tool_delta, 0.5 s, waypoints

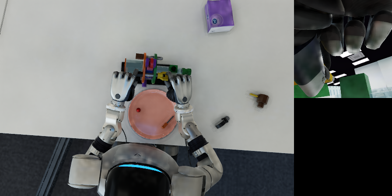R 67 779 175, -49 50 72, -10 79 -61, 6, tips -8 -88 120, -11 -106 120, -1 -82 78, 13 -84 74, 29 -88 66. L -36 771 176, 66 50 56, 1 -75 67, 18, tips 22 76 131, 19 106 131, 20 80 83, 32 82 74, 44 86 63. Camera 899, 0 99 12, 100 0 0

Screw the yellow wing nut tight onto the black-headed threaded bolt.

R495501502434499537494r500500500 L499501501501499500482t500499500i500500500m500500500
